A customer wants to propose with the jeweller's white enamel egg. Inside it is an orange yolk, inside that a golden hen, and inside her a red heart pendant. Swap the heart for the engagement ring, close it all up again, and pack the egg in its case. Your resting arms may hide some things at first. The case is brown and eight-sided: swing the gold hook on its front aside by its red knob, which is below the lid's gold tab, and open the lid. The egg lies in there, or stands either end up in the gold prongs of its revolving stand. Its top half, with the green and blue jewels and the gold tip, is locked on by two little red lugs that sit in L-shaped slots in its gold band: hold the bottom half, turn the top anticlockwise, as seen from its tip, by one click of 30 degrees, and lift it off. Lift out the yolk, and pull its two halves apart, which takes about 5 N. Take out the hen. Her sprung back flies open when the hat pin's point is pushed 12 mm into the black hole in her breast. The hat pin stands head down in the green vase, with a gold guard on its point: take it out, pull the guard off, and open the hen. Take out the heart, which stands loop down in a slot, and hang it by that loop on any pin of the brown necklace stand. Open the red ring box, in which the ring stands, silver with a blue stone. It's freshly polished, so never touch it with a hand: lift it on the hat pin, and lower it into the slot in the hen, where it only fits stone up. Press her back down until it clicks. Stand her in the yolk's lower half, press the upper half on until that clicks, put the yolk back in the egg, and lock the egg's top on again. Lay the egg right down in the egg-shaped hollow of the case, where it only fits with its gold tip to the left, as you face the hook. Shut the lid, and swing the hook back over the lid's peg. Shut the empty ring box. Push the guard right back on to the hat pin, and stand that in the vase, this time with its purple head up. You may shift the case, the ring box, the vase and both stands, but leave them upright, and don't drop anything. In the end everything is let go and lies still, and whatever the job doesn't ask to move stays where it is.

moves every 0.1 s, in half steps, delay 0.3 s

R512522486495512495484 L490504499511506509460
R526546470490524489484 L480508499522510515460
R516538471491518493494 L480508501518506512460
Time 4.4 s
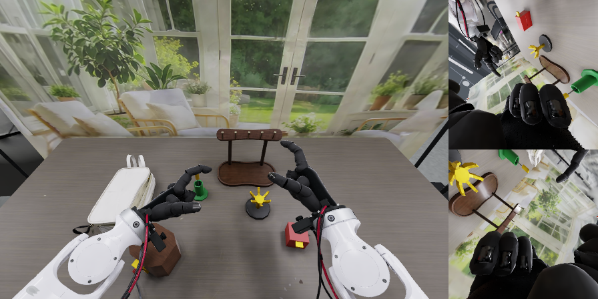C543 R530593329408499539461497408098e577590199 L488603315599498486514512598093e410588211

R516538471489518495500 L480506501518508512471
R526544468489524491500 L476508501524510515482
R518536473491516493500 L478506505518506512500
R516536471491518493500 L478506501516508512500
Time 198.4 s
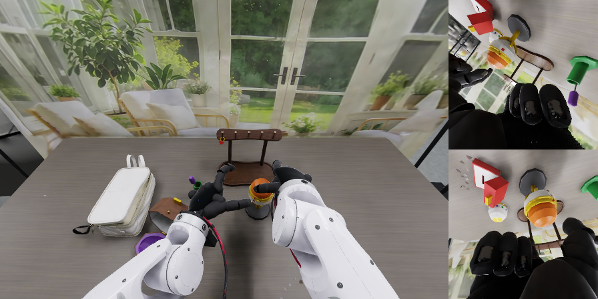C543 R535613334454581536437499423084e565593215 L507615328590536526473497596091e420591223

R562530522502492500500
R572534524502494500500
R549522515
R547524518500496500500
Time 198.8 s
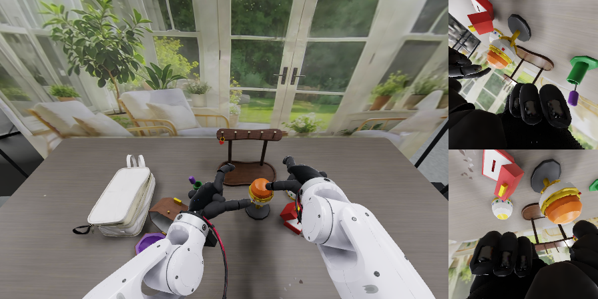C543 R547618338451580534442499419091e571592214 L507615328590536526473497596091e420591223

R545530522502490502500
R566540525502492500500
R545526518
R541528516500496500500
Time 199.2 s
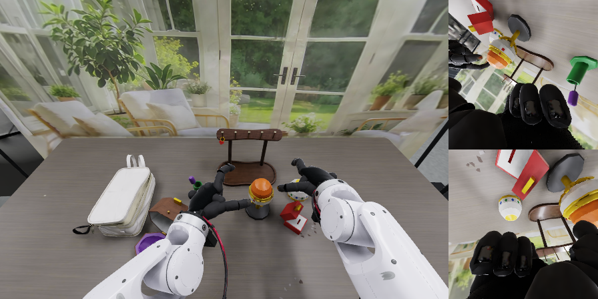C543 R556624341448579532446499416091e575591215 L507615328590536526473498596091e420591223

R541536520502492502500
R554546523500492502500
R539532517
R530526514502496500500
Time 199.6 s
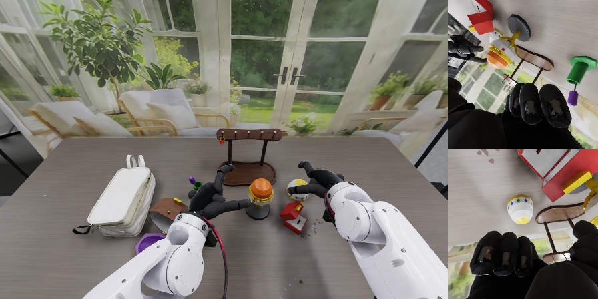C543 R565631344446579530451499413091e578589218 L507615328590536526473498596091e420591223

R524524513502494502500
R524526511500494500500
R518518512
R514514510502496500500
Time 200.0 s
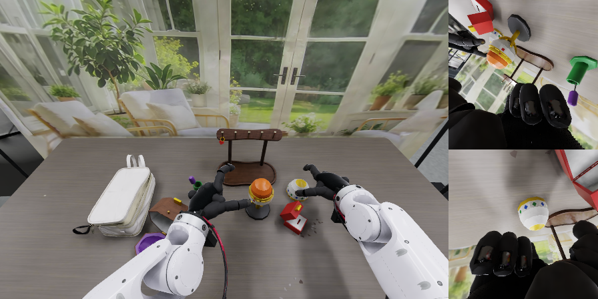C543 R572638347444578528454499411091e579588222 L507615328590536526473498596091e420591223

R509512509
R509510507500498500500
R507508507500496502500
R509506507
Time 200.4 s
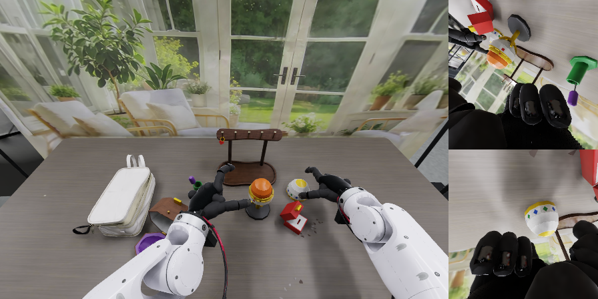C543 R575642348444578527456499410091e580586226 L507615328590536526473498596091e420591223

R509508507
R503504506
R499500504
R497496505
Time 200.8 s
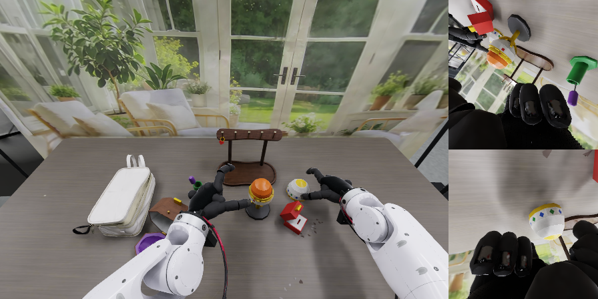C543 R577644349443578526458499409091e581586228 L507615328590536526473498596091e420591223

R497496505
R496496503
R496498503
hold
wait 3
